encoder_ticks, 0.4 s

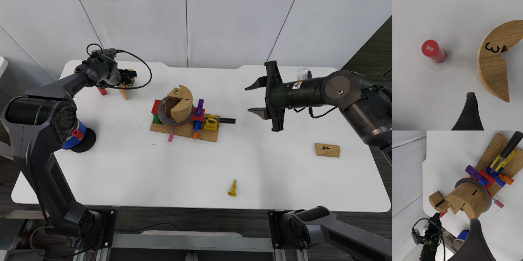R joints 15 71 -65 22 53 77, 300 -158 326, 45 48 -76, -79 -18 -58, 50. L joints -6 120 -87 24 36 -38, 510 305 140, 46 20 -86, 29 -96 -7, 61. Camera -12 3 765, 44 -2 -90, 0 -100 2
2221,2859,1312,2298,2655,2922,50,1978,3412,1060,2322,2454,1615,61

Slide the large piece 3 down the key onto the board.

2221,2859,1312,2298,2655,2922,51,1991,3486,1021,2328,2425,1602,60
